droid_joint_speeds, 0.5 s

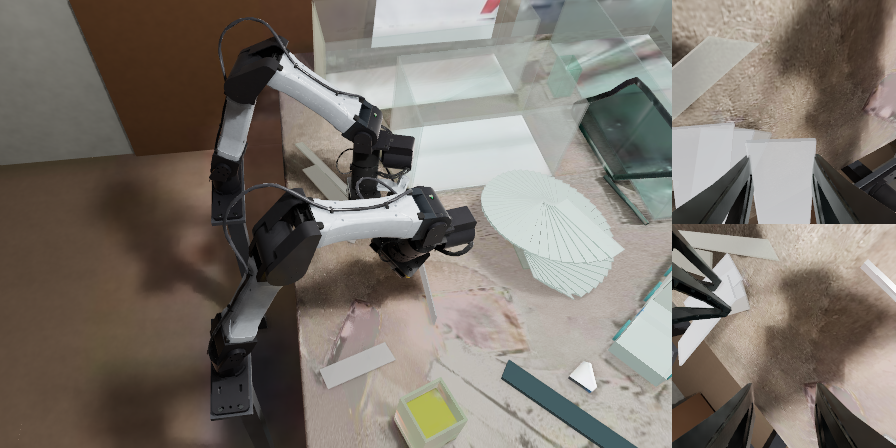R joints 12 115 98 -79 -26 -31, 336 -83 120, -18 40 -90, 63 -66 -42, 43. L joints -19 107 74 -54 26 -16, 304 46 63, -10 -43 -90, -4 -90 44, 42. Camera 159 -673 1082, 7 58 -81, 99 -12 0

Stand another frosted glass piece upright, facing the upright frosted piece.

[-0.01, -0.40, -0.49, 0.29, -0.31, 0.72, 0.56, 0.00, -0.03, -0.05, 0.19, 0.30, -0.16, 0.68]
